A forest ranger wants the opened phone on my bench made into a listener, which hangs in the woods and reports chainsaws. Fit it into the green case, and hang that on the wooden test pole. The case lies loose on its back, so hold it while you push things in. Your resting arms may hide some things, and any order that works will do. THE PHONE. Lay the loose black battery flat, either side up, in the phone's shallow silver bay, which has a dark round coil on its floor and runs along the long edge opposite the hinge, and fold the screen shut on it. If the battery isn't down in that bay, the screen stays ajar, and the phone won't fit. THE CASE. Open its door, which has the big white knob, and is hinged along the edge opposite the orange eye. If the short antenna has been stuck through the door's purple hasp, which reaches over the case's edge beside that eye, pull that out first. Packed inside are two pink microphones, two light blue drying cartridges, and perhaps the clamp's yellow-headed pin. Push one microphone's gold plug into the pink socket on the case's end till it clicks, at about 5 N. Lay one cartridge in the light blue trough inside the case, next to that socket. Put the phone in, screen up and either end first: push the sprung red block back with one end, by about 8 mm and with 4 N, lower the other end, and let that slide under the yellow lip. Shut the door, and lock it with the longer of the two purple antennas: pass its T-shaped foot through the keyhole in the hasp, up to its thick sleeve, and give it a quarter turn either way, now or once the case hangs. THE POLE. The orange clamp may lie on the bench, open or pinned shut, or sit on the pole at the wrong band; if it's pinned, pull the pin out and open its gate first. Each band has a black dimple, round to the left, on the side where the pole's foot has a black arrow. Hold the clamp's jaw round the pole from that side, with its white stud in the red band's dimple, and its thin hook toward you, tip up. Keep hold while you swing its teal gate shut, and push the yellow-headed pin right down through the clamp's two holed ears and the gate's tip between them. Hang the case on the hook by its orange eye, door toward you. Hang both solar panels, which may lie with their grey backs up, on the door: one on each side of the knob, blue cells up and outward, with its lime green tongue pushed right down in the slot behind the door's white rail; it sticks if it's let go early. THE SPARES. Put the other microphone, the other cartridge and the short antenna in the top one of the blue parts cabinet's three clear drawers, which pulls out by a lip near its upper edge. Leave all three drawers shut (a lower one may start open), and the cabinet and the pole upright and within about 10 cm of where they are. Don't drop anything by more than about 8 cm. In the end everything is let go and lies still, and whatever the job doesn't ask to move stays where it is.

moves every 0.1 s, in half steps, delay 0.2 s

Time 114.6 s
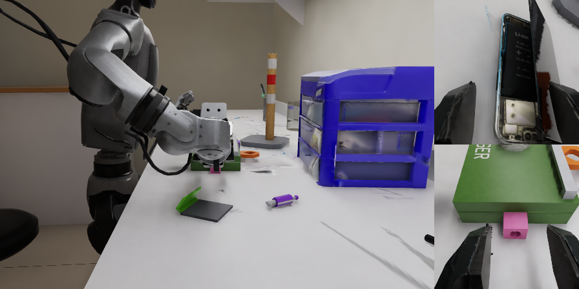C512 R498541413503541591600498498039e458498364 L484543537587545480498462407051e419503512

L509508502540504506500
L509510502539504511500e494504492
L507510501533504511500e495504493
L506510502526502510500
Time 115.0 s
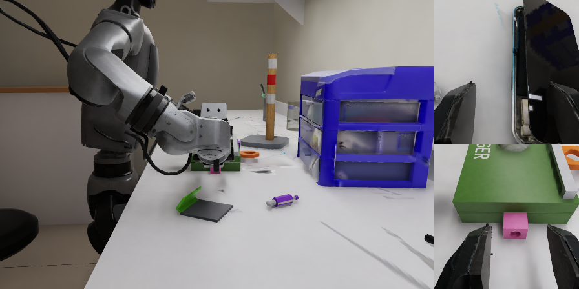C512 R498541413503541591600498498039e458498364 L485545538585551490498485401051e417503511

L506508505516502506500
L506514502509502505500
L506516500
L504510501
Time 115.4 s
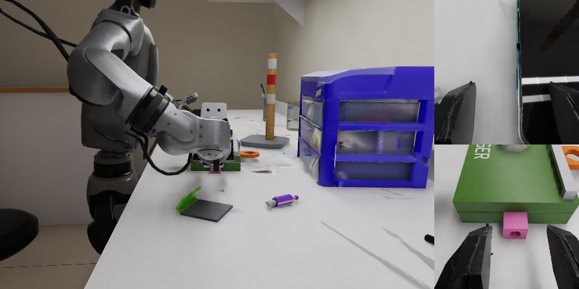C512 R498541413503541591600498498039e458498364 L486547539582557496496497400051e417504510

L501506501
L499506501
L497506500
L497506500
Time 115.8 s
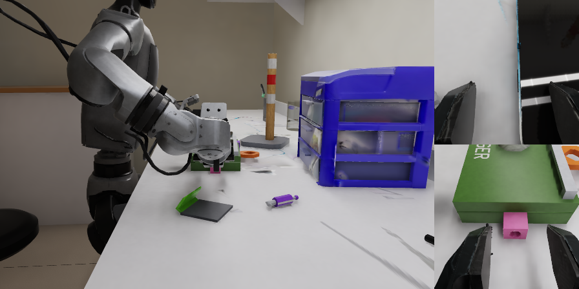C512 R498541413503541591600498498039e458498364 L487548539582557496496499400051e418504510

L497506500
L499506499
L499504499
L497504500
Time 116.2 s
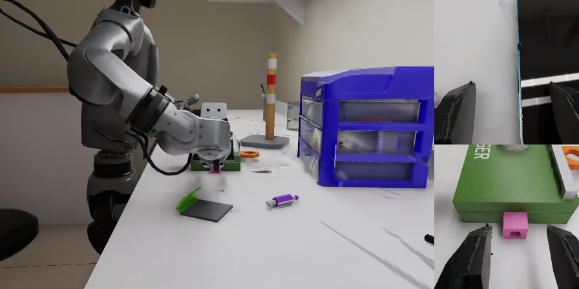C512 R498541413503541591600498498039e458498364 L487548539582557496495499400051e417504510

L497504500
L497504500
L497504500
L497504500
L492486500
L484468499
L499464475500514500500
L525464448502532494500
L546462431504546490500
L544470424502550491500
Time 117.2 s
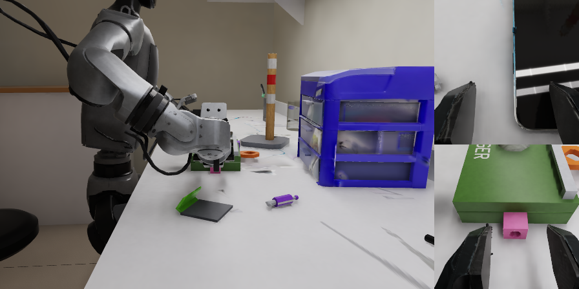C512 R498541413503541591600498498039e458498364 L485546536579561492490499400051e416501511

L541472421501550493475
L539472420501548493475
L539474420501548493486
L538474419498550493500
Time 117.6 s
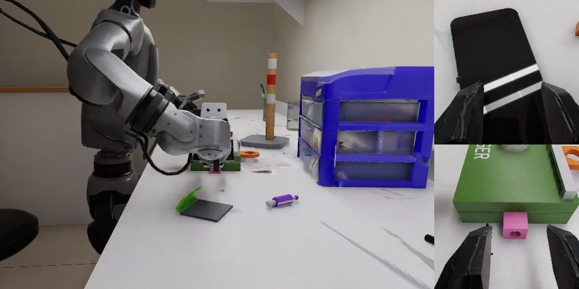C512 R498541413503541591600498498039e458498364 L491543523574561470463500407028e420500514

L536474417498550493500
L533476417497550495500
L531476415495548493500e545512513
L529478416495548493500e547514510
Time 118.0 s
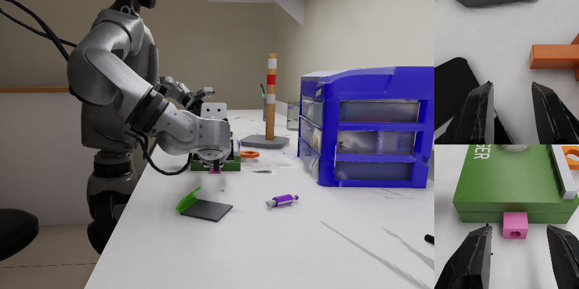C512 R498541413503541591600498498039e458498364 L497540510563560450438500421026e426500517

L525480418494548495500
L522482418496550496500
L522482421496548496500
L521484419496548496500
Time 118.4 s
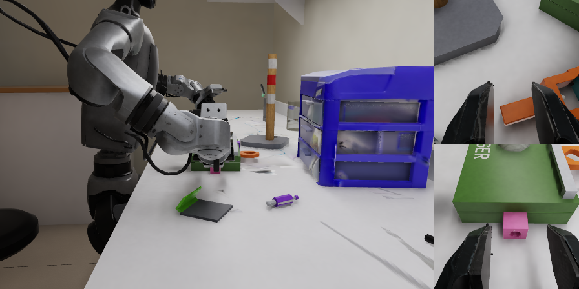C512 R498541413503541591600498498039e458498364 L502538498550557435421500439026e434502519

L520484421494548498500
L518486420493548499500
L516488425493544499500
L512488438496538499500
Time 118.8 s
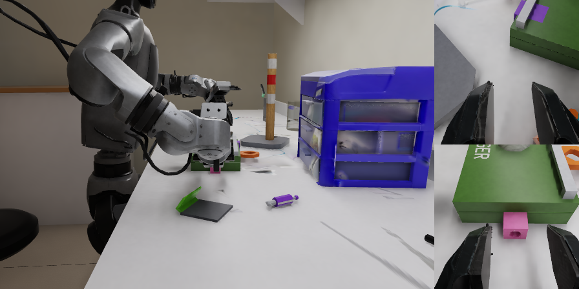C512 R498541413503541591600498498039e458498364 L507535484530555422407500464026e446504519

L510488450496532499500
L507488468496522496500
L507486471496518496500
L508482473495518493500
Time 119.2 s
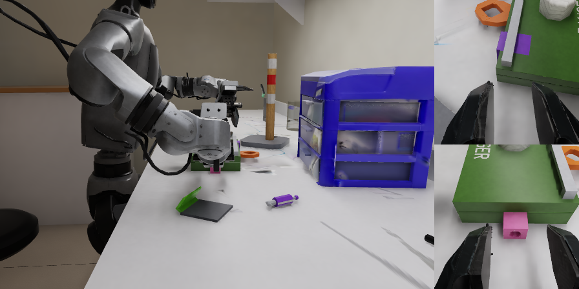C512 R498541413503541591600498498039e458498364 L509535474513553416401497483026e456507516

L512480471495518490500
L510482477495516493500
L510480477495516493500e525486499
L509480478495514493500e524482500
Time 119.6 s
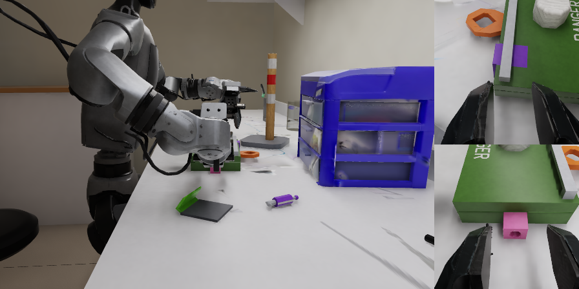C512 R498541413503541591600498498039e458498364 L510535470506552415400496491026e460507514

L506480476494514492500
L507478477494514492500
L509476481494510492500
L508478488494508492500
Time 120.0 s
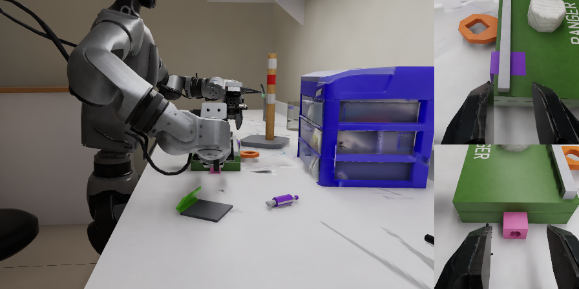C512 R498541413503541591600498498039e458498364 L510535468500552415400496498026e463506514

L505480491494506492500
L508478491494506492500
L506478490495504490500
L508478491497504492500
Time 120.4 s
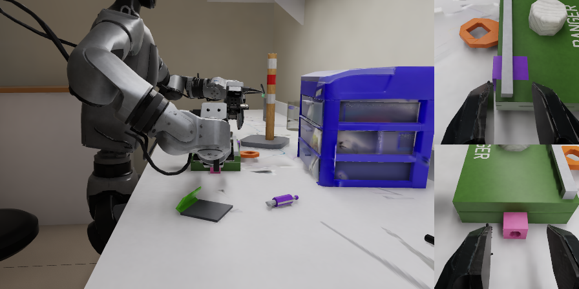C512 R498541413503541591600498498039e458498364 L510535467499552414400496499026e465506513

L504482493495504493500
L504486496496502496500
L503492497
hold
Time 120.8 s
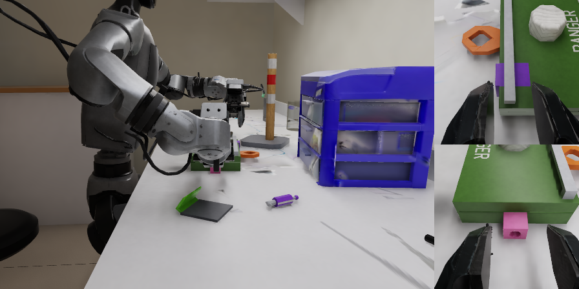C512 R498541413503541591600498498039e458498364 L511533466499550414400499501026e465506513

hold
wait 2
R499510510 L499514489
R498520520 L499526477
R497524521 L497532479
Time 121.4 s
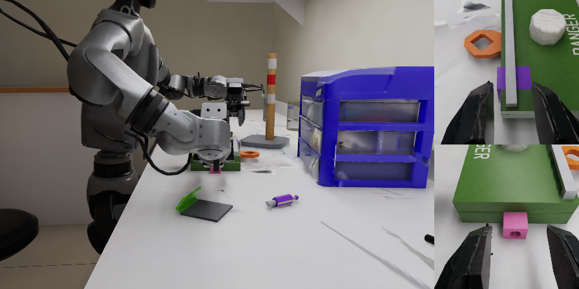C512 R499541413503541591600498498039e459499365 L511532465499549413400499501026e465506513

R497522516 L496536486504502501500
R496520513 L497532489
R498518511 L497530489
R496516510 L495526490
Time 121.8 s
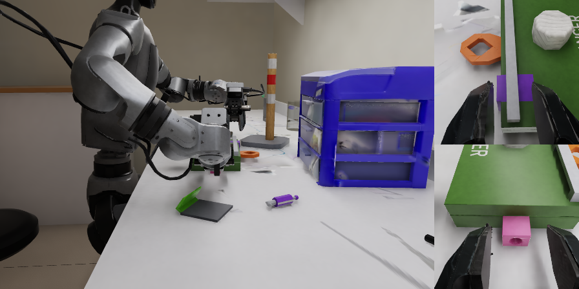C512 R499544416503541591600498498039e459501366 L511536461498549413400500502026e466508511

R496512507 L494524492e501498501
R496512507 L495524493e501498501
R498512509 L494522492
R498512509 L497518495
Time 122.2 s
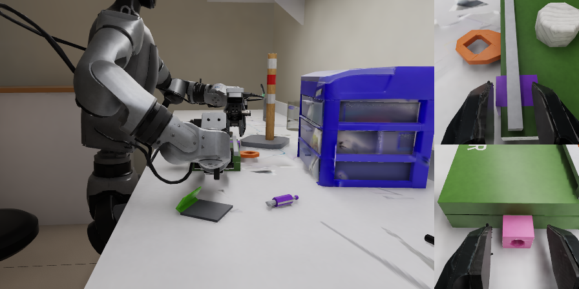C512 R499547417503541591600498498039e459502367 L511539460498550413400500502026e466509510

R498508506 L496512496
R496504504 L497510500
R497502503 L497508500
R497500503 L497508500
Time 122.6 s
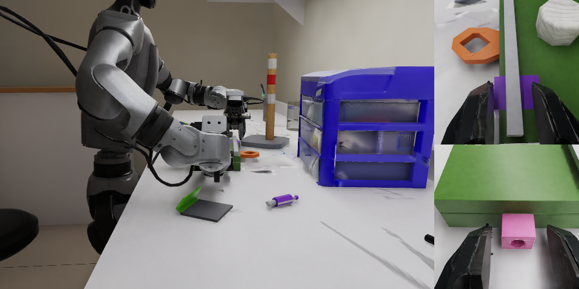C512 R499548418503541591600498498039e460504368 L511541459498549413400500502026e467509510

R497500503501498501461 L494508500503500503474
R499500501501498501461 L496508502503500503474
R499500501500500500476 L497506500501500501488
R499500501500500500479 L497506500501500501491
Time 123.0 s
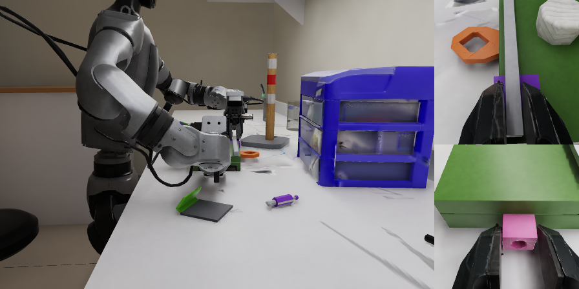C512 R499548418503541591600499498023e460504368 L511541459498550413400500502011e467509510

R499500501500500500479 L497504500501500501491
R499500501499500501479 L497504500501500501491
L497504500
L497504500
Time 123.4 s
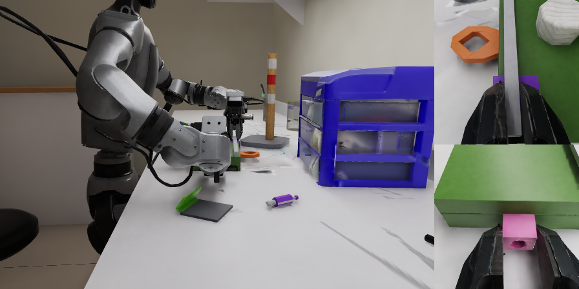C512 R499548418503541591600499498022e460504368 L511541459498550413400500502010e467509510

L497504500
L497504500
L497504500
L497504500
L497504500
L497504500
L497504500
L497504500
L497504500
hold
L497504500
L494490500501500484491
L490476499500500470491
L487462499498502458491
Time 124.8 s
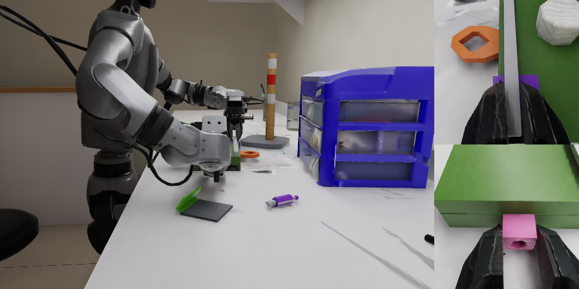C512 R498548419502542591600499498022e460503367 L511541459500550414400502501010e465509511

L490452496497502452491
L487452496496504451491
L484452497496504451491
L481454497496504451491
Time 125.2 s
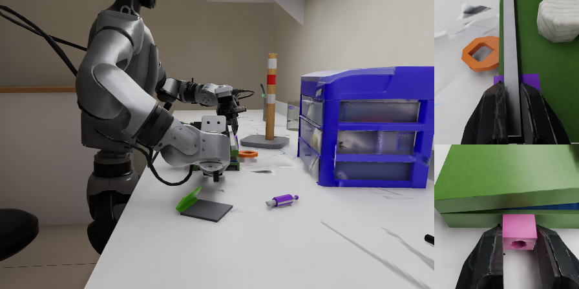C512 R498548419501542591600499499022e460503367 L509536459513549414403526500010e458508514

L479454497497504449491
L476456497497504449491
L473460497496504451491
L470462497497504452491e448500502
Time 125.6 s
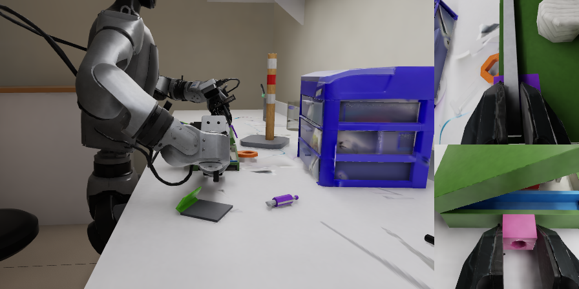C512 R498548419501542591600499499022e460503368 L506531459524544413413549500010e451507517

L467466500497502452491e446500500
L466468499499502451491
L463472499500504452491
L460478499499504453491
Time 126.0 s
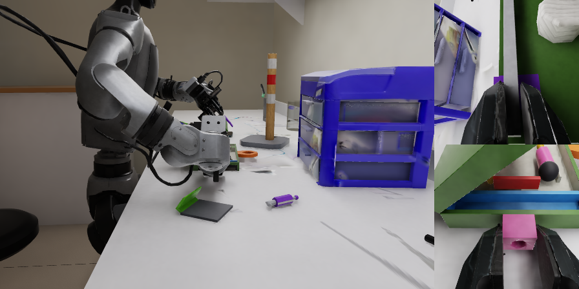C512 R498548419501541591600499499022e460503368 L501526459535534413430571499010e442506518

L460480499500504455491
L459484501500504455491
L459488501500502455491
L456492501499502453491
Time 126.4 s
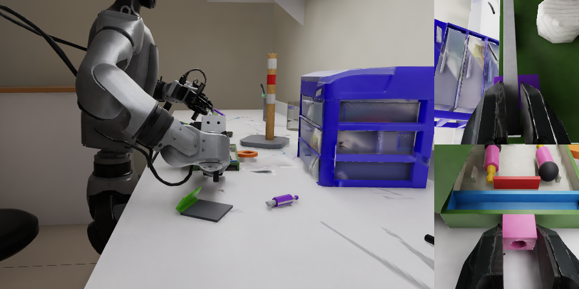C512 R498548419502541591600499499022e460503368 L494521459544521413456590499010e432507515

L456494501500502455491
L458498502500502455491
L458502502499502456491
L458506502500502457491
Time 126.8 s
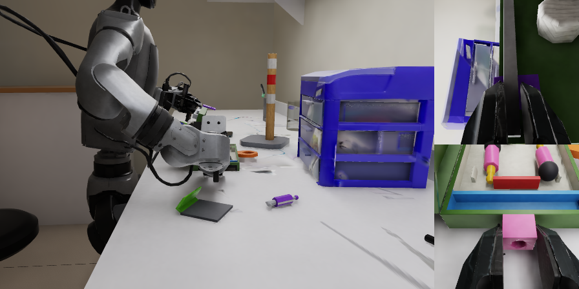C512 R498548419502541591600499498022e460503368 L487520459548507413483599499010e423511508

L460508502499502465491
L468508503499502475491
L472510502499502480491
L475508501499502483491
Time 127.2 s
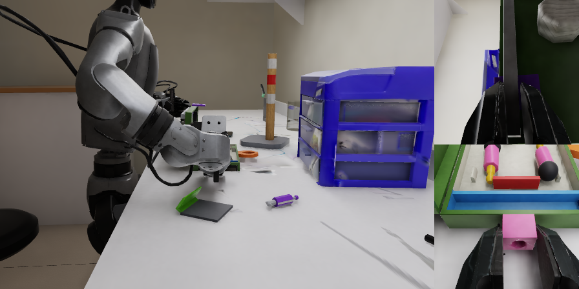C512 R498548419502541591600499498022e460503368 L482520459548495412508600498010e418515499

L476510500501502484491
L480508501499502489491e482484502
L480510501499502489491e481478510
L482510500498500487491
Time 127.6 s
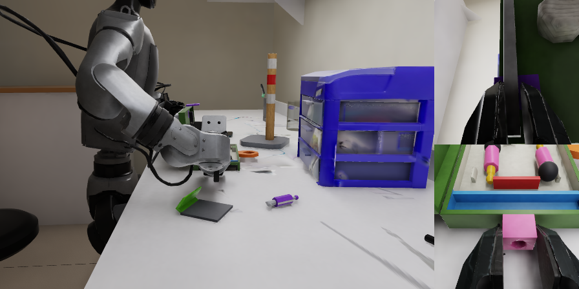C512 R498548419502541591600499498022e460503368 L479520459546489412520598498010e417517495

L486508498498498490491
L490506499
L493506499499498501517e491484513
L496504499499500501517e494486513
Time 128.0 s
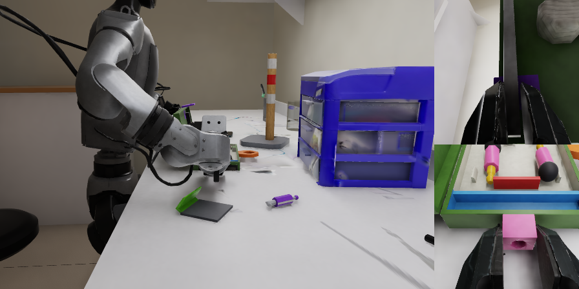C512 R498548419502541591600499498022e460503368 L476521460545485412528596498010e415514496

L496502499496500504512
L497494497492500503500
L496494499492500503500
L496498499
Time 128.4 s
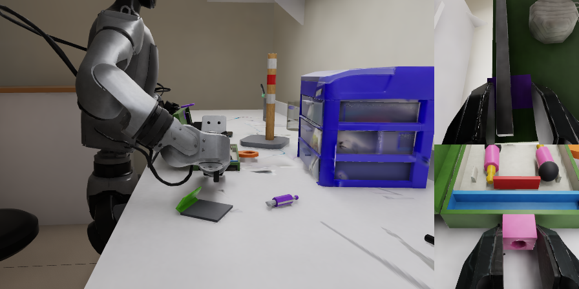C512 R498548419502541591600499498022e460503368 L476522460545487412528596500025e414513497

L496498499
hold
hold
hold
